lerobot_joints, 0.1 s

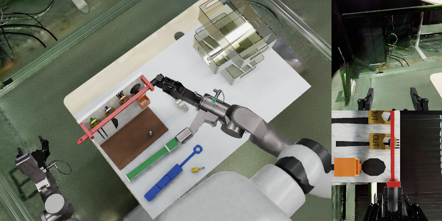R joints -34 29 1 -122 -69 -8 -5, 412 -198 301, 93 36 0, 1 0 100, 37. L joints -2 14 10 -77 -11 3 -1, 577 246 120, 95 -13 -27, -14 -99 -3, 70. Camera 109 34 1206, 23 -20 -95, -64 -77 0
{"right_j1.pos": -34.1, "right_j2.pos": 29.2, "right_j3.pos": 1.5, "right_j4.pos": -121.9, "right_j5.pos": -69.4, "right_j6.pos": -7.5, "right_j7.pos": -5.3, "right_grip.pos": 53, "left_j1.pos": -2.1, "left_j2.pos": 13.7, "left_j3.pos": 9.9, "left_j4.pos": -76.9, "left_j5.pos": -11.3, "left_j6.pos": 3.2, "left_j7.pos": -1.2, "left_grip.pos": 100}

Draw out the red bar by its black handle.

{"right_j1.pos": -32.3, "right_j2.pos": 29.0, "right_j3.pos": 0.6, "right_j4.pos": -121.1, "right_j5.pos": -69.4, "right_j6.pos": -7.3, "right_j7.pos": -4.6, "right_grip.pos": 51, "left_j1.pos": -2.1, "left_j2.pos": 13.7, "left_j3.pos": 9.9, "left_j4.pos": -76.9, "left_j5.pos": -11.3, "left_j6.pos": 3.2, "left_j7.pos": -1.2, "left_grip.pos": 100}
